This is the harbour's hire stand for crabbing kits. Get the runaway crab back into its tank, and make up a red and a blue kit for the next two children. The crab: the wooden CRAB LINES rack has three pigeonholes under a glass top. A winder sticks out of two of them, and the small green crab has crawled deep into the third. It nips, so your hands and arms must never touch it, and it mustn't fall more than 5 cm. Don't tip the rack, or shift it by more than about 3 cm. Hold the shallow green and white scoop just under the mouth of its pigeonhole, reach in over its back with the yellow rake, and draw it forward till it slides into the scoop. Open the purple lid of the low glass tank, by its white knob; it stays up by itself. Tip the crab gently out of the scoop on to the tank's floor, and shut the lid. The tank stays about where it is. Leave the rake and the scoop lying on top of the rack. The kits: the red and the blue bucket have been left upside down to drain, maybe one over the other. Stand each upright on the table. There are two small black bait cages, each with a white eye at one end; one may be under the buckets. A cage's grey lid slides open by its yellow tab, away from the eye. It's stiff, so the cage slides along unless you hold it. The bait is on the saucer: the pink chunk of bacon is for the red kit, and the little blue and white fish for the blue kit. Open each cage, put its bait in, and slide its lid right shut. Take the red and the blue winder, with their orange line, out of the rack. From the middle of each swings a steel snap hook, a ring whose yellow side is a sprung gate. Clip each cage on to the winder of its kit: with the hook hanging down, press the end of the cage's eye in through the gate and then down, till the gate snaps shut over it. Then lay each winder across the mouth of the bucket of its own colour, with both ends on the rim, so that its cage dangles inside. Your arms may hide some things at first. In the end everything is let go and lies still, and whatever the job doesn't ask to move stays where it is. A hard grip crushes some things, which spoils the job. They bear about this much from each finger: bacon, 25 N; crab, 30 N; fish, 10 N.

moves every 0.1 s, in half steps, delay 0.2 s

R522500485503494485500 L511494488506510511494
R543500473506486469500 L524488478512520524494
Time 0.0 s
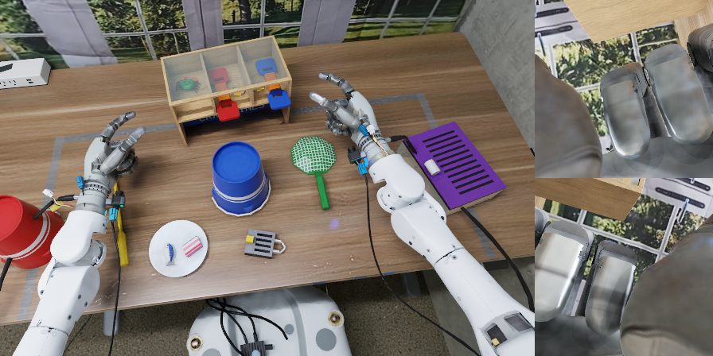C561 R526647384405494530475459412094e593629250 L428653363583496556454552572095e416629218

R559498468508484463492 L526486474514524530493
R555496466510484464492 L526484474514524530500
R552500466507484464494 L526484474514524530493
R554500465507482464500 L526484474514524530495
R555498466508482463495 L526484474515524529493
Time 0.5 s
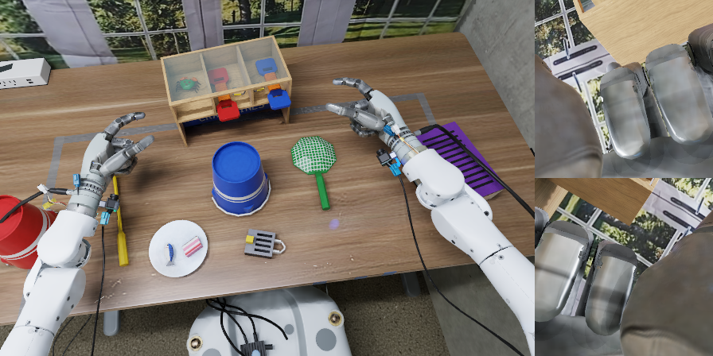C561 R538647376404521518477472407086e606621247 L435650357591511539460532586082e413626220

R553498467510484464500 L526484474515524529500
R552500469508484465495 L524484476514524530494
R551504467507484464500 L524482476514524530500
R552506469508484463500 L527480476515524529493
R550506470508482463500 L527482476515524529500
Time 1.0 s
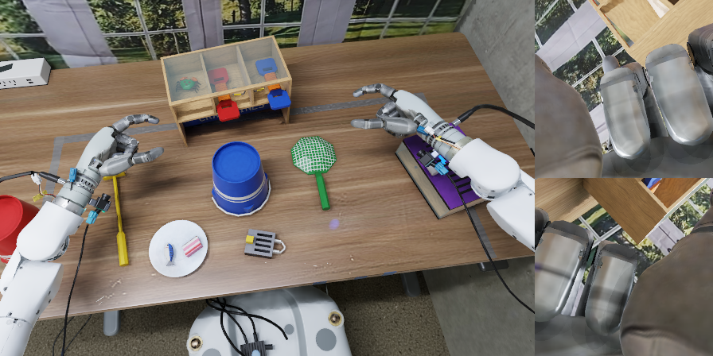C561 R551648368414550506484485402076e619608246 L442646350592532522474512596069e408622223

R550510473507482464500 L527482476514524530494
R550510476507484464500 L526482474514524530500
R550512476508484463495 L528478475515524529493
R548512474510484464495 L528480475515526529495
R539510479506486472500e508486491 L528482477515526529494
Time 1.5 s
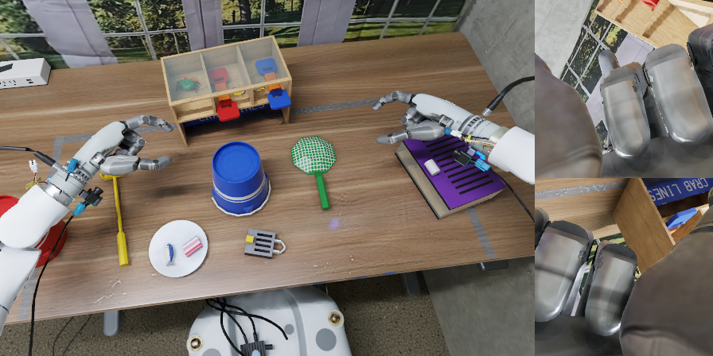C561 R563650361435576499496496400073e625596245 L449643343585553508493496600055e404617227

R529508485504490479500e503502488 L525486483515524529500
R525504490505492483500 L523492487515524529500
R525500490505492483500 L521494488515526529500
R526504487503492482500 L519498495515524529500
R526506487505492481500e502506486 L519502498515524529500
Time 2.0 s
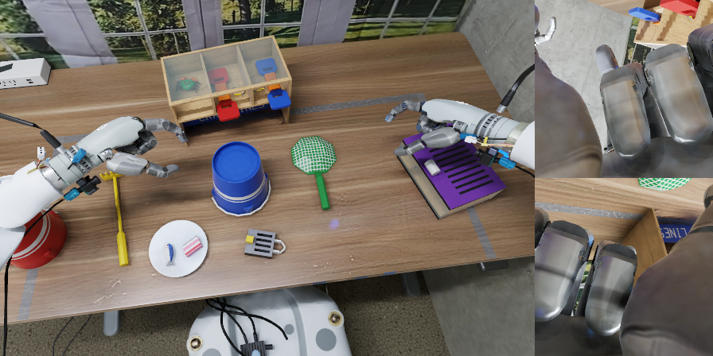C561 R571652357451587497506500400071e628592243 L455641337569572499518484597048e402611234

R523506487505492481500e499518483 L517506499515524529495
R522502490505492483500 L516506500515524529495
R524498491505492483496 L517504499515524529500
R526502487503492482500 L518504501515526529500
R524506486503492482500e499514486 L518506501515526529500
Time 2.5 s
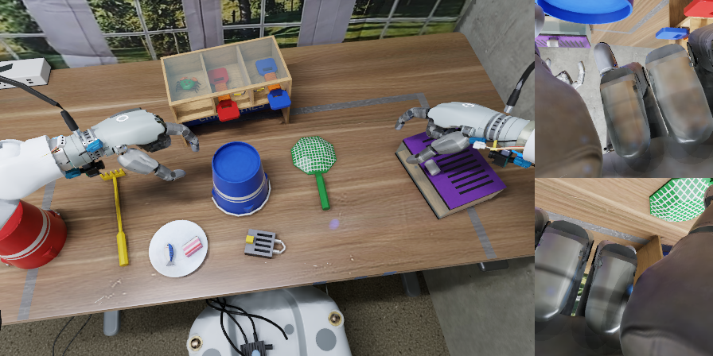C561 R577654354467594497513502401069e628591241 L460644336547588497543480588043e404606244

R523506487505492483500e497524484 L518504501514524527500
R521500491506492485500 L517504499514524527496
R524496491506492482500 L520506497515526529500
R523502487505492481500e501508489 L522504498515526529500e500468526
R522506485503490482500e497516487 L520502497515526529500e496466524
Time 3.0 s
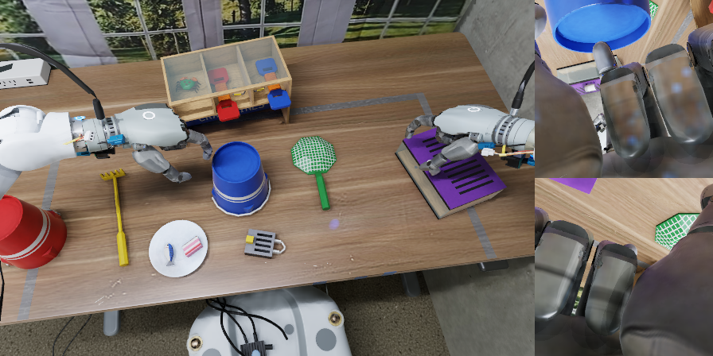C561 R583656351483598499521503402067e629591239 L463648335523597500565485574038e406601253

R517502489504492486500 L517506496515526532500
R516498495504494489500 L521508494515526529500
R517502492503494488496 L523508494515526529495
R517502492503494488500e498512491 L522508495515526529495e501470520
R515502493503494488500e497518490 L516502497508516517500e493468513
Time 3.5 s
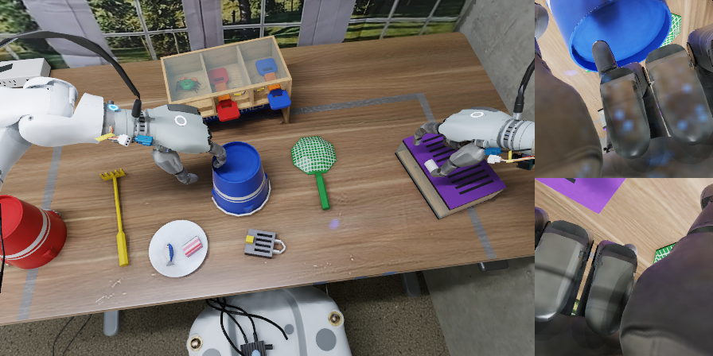C561 R588658348496600501527502404064e629592236 L467650334498599511582496557036e407595258

R513500494504496489500 L505498496502508506500
R515496496504494489500 L496500498
R514500492504494489500
R514502492504494489500 Le486480498
R512502493502496490500 Le483476498
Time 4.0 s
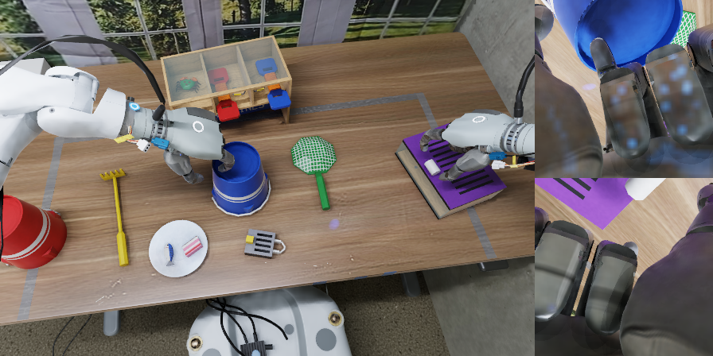C561 R592659346507600503532501405062e629593235 L469651334492599515586500551033e407591260

R511502494501496492500e496512495 L494502499
R511502494501496492500e496512495
R507498497504496492500
R509498498504496492500 Le486480496
R503500497 Le486480496
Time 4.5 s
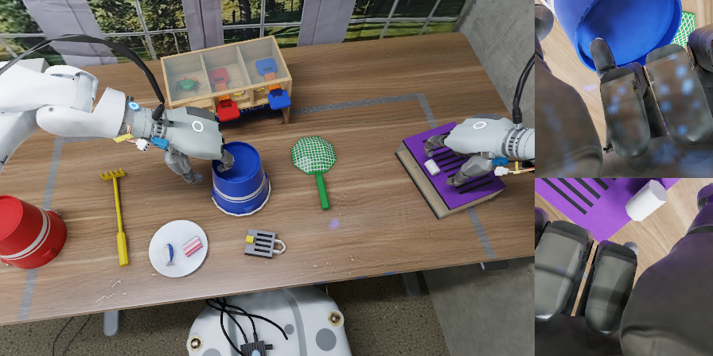C561 R595660344515599506536500407062e629594233 L469651334492599515586500550033e405589260

hold
hold
hold
hold
hold
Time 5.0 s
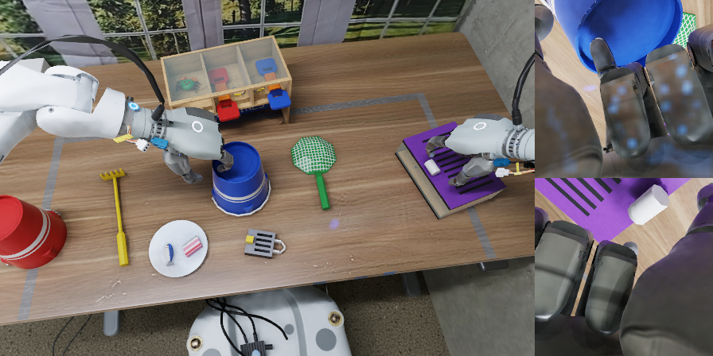C561 R596660344516598506537500407062e629594233 L469651334492599515586500550033e404587260

hold
hold
hold
hold
R498516517 L510514512
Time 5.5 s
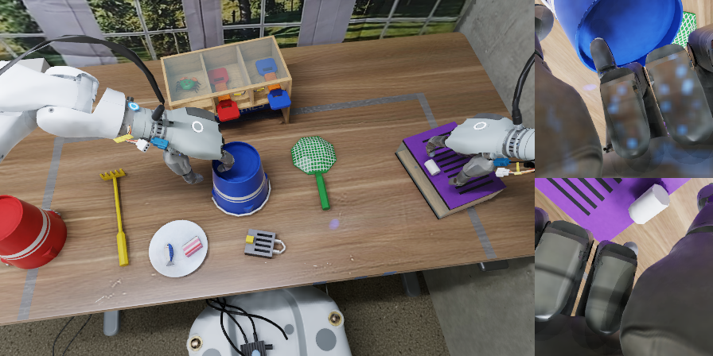C561 R596660344516598506537500407062e629594234 L469651334492599515586500550033e405587261

R493530533 L517528525
R495538529 L515532519
R496538521 L506528508e504496505
R498534510 L500528500e494494499
R498532504e489524506 L496530498
R500520500498502501462e491520502 L496518498500498503468
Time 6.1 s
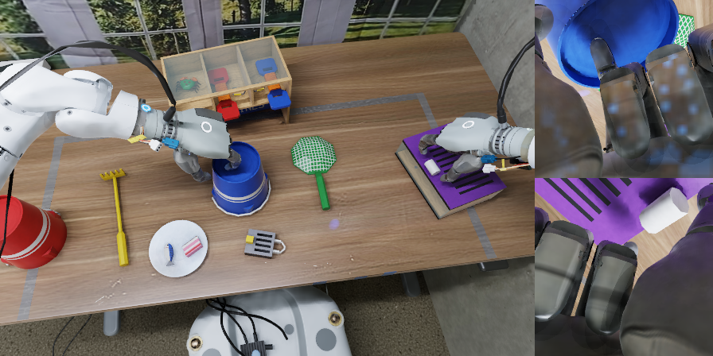C561 R595667350517598507537500407062e628595239 L472657337493599515586499550033e408587263

R497508500498502501462 L499508498500498500468
R500498503501502502486 L499506496500500500495
L500506497
L500506497
L500506497
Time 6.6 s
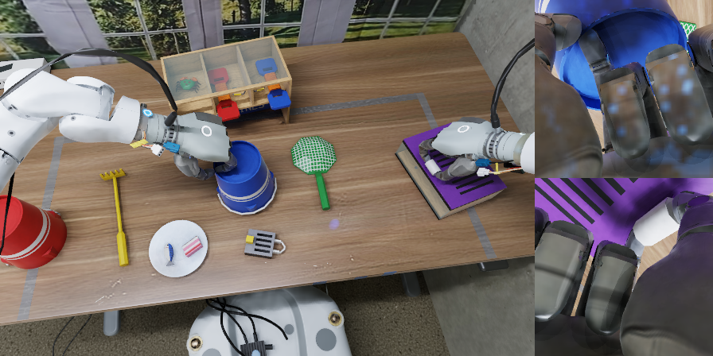C561 R595670349517598506536500407030e627597239 L471659338492598516586499551000e408587263

R503484503500500500506 L500504497
R505470503500500497500 L500504497
R513450507502500493500 L500488497
R520438509504500492500 L499472498e490472503
R531430513504500492500 L500444500e483456504
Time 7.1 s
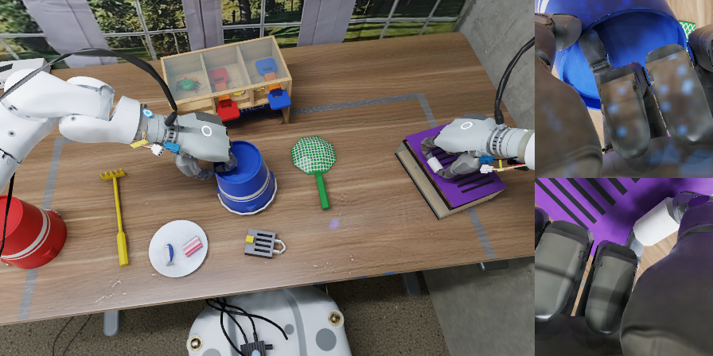C561 R595665350518598506536499407030e627595239 L471659337491598515586500551000e407586263

R537430517504500492500 L496420508
R546434519504500492500e502488512 L498402510
R550438521504500492500e498492514 L499396508
R557444523504500492500 L499430508
R561452525505502491500 L496470508
